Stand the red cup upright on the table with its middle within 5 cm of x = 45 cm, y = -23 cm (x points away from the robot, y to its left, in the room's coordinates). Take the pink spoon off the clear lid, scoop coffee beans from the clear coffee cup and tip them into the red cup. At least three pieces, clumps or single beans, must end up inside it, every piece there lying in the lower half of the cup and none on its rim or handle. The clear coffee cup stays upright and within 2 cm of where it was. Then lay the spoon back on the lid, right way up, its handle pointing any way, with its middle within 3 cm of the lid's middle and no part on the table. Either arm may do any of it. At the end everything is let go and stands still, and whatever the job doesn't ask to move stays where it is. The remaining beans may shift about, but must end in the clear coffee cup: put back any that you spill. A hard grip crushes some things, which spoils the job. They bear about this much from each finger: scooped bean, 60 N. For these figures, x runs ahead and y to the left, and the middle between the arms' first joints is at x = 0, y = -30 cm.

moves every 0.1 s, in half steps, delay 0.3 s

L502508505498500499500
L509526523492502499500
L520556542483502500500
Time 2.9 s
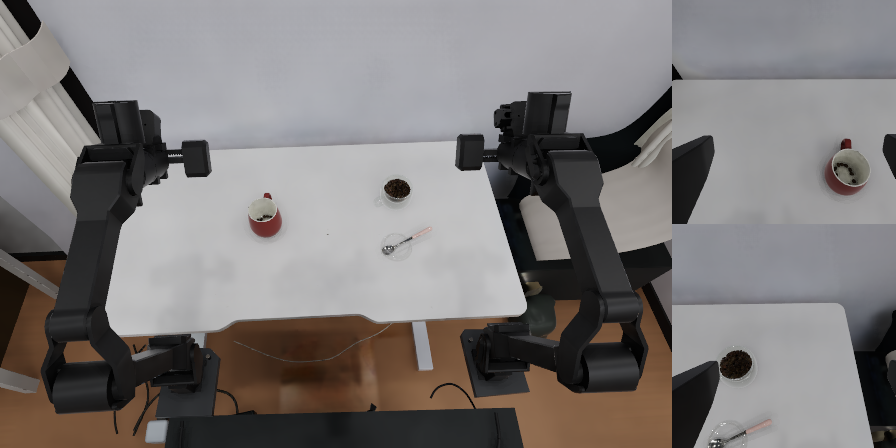C560 R577651389497563577600501503086 L421650380492565575600503508086

L532584557476502502500
L542612563469504503500
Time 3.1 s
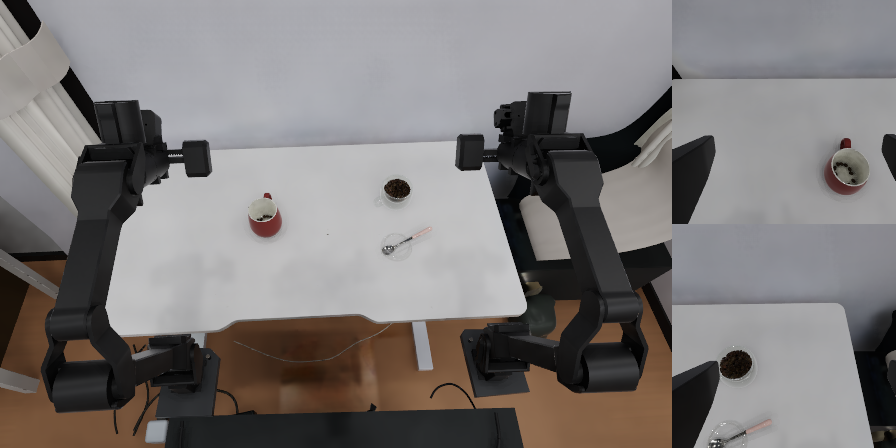C560 R577651389497563577600501503086 L421651381492566574600503508086

L553634563466504504500
L559648554465504508500
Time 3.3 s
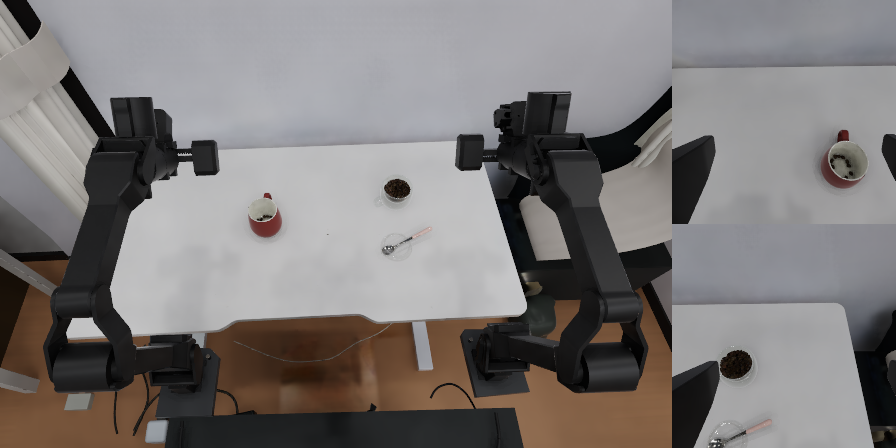C560 R577651389497564577600501503086 L424658386493572570600503506086

L562656541464504510500
L561654525466506511500
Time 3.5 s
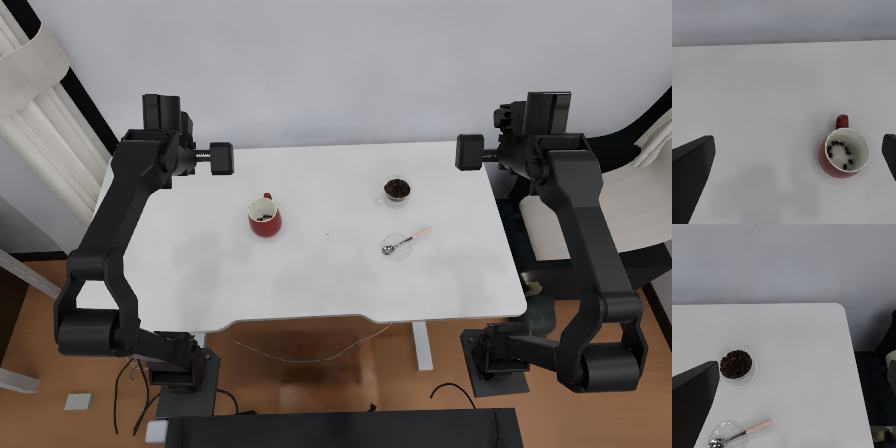C560 R577651389497564577600501503086 L428670392493579561600505504086

L555644512472506513500
L546624503476506512500
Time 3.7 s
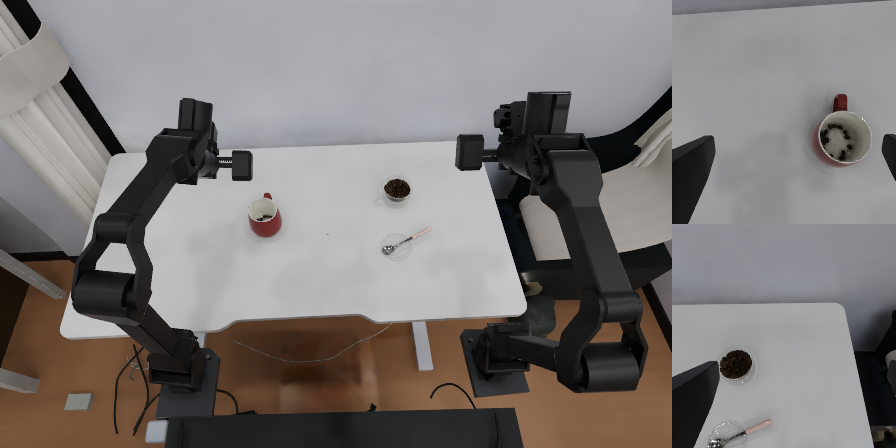C560 R577651389497564577600501503086 L433682396493584553600507503086

L533594498481504510500
L519556496489502507500
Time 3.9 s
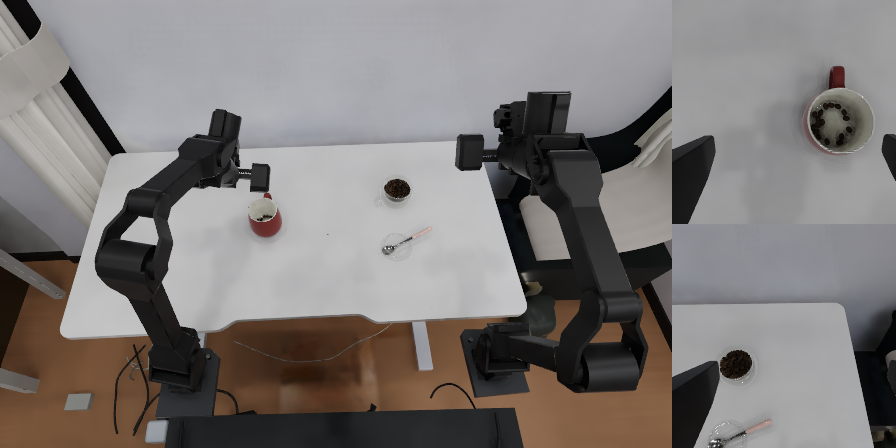C560 R577651389497564577600501503086 L441701399490591540599512498086

L507522498
hold
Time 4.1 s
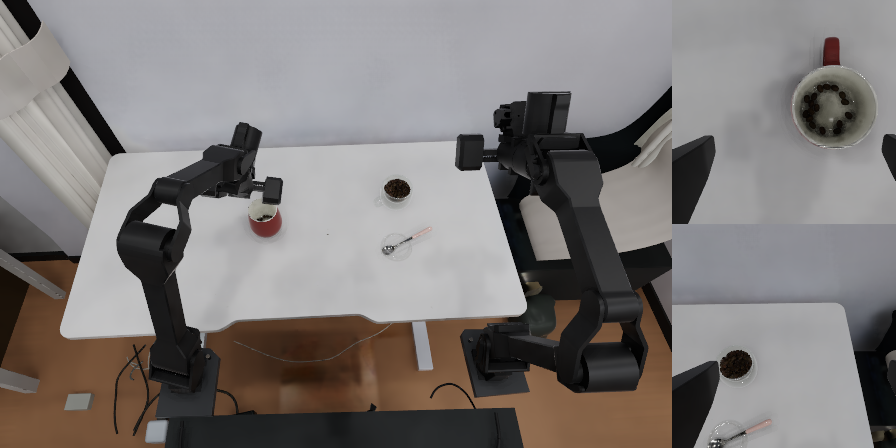C560 R577651389497564577600501503086 L444711399487593534599515495086

hold
hold
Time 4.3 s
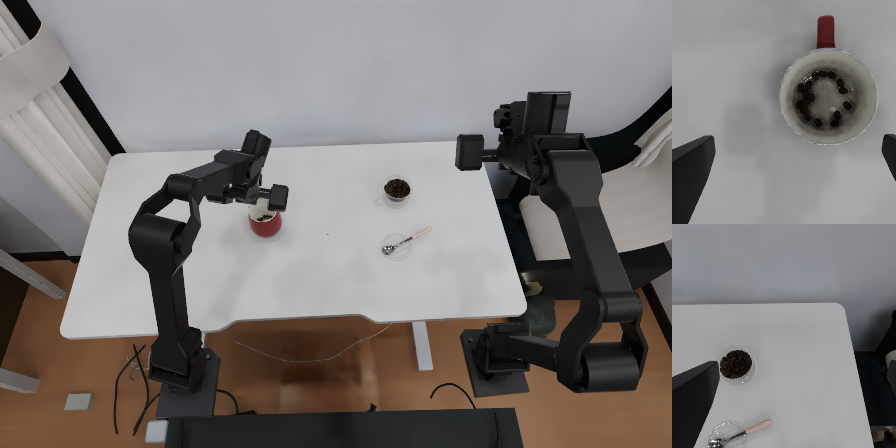C560 R577651389497564577600501503086 L446718398485594529598517494086

hold
R499506504499500502500
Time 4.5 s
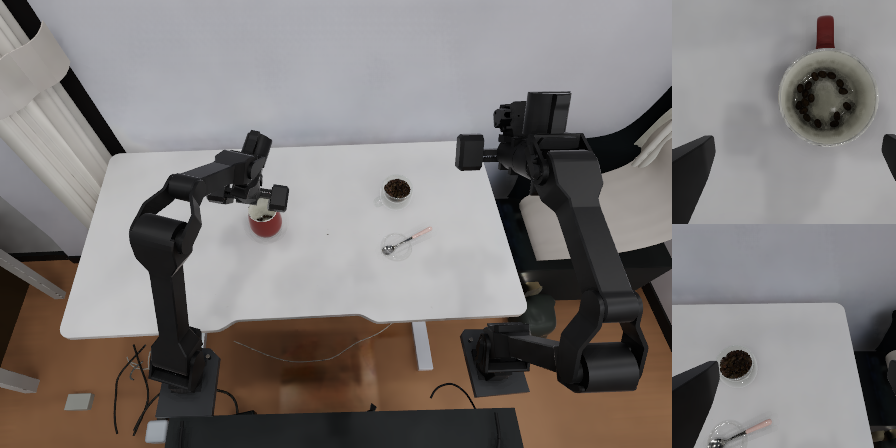C560 R577651389497564577600501503086 L447718398485594529598518494086

R498522512497504507500
R496540522497508514500
R493562529496512522500
R492582533494516528500
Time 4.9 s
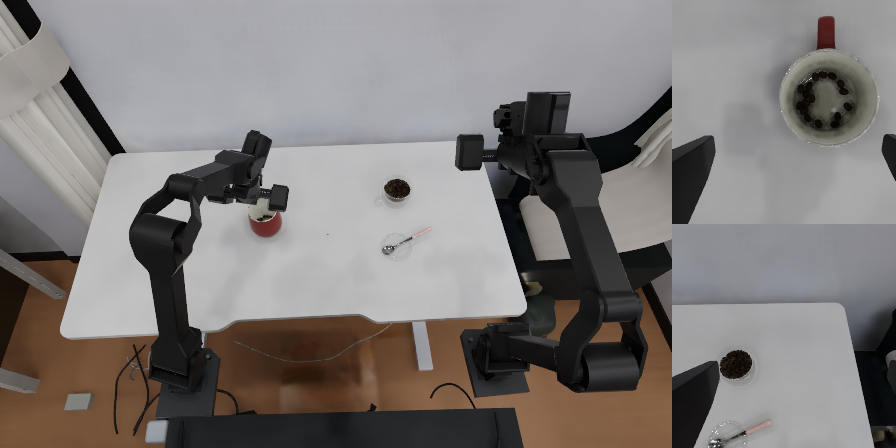C560 R577652389497564577600502503086 L447718398485594530598518494086

R492602533492520533500
R489614528492522538500
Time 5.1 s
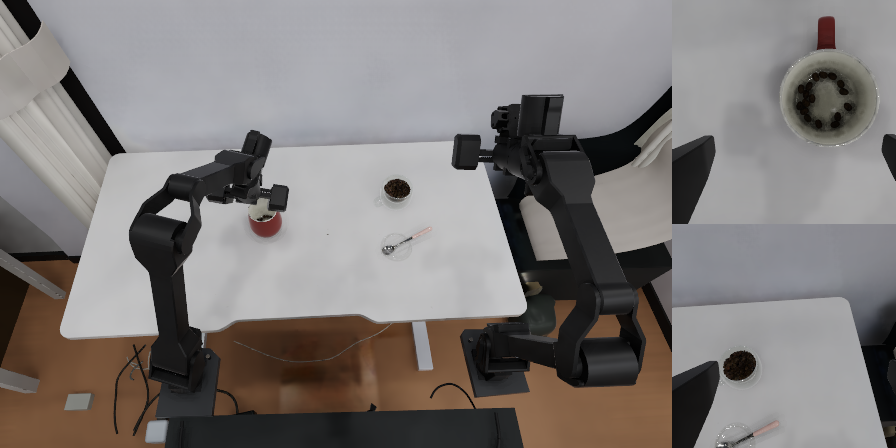C560 R577657391496564576600507499086 L447718398485594530598518494086

R488624519489524541500
R488628508488526543500
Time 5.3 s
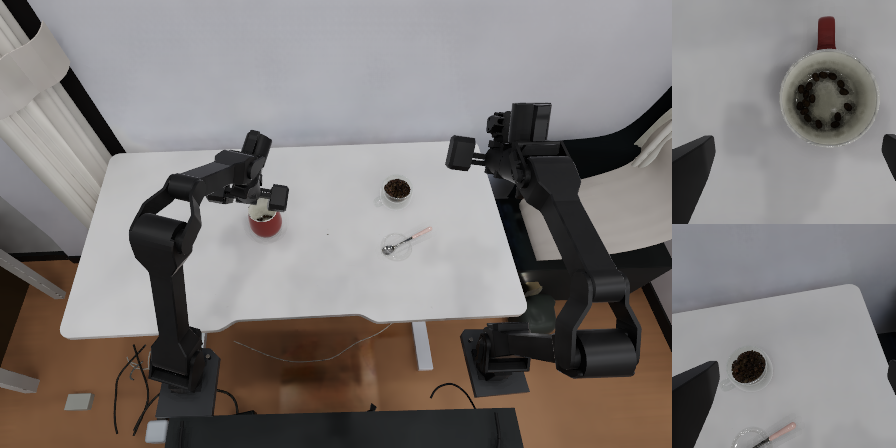C560 R576666395494566575598517492086 L447718398485594530598518494086

R489630496487526544500
R492628482486528544500
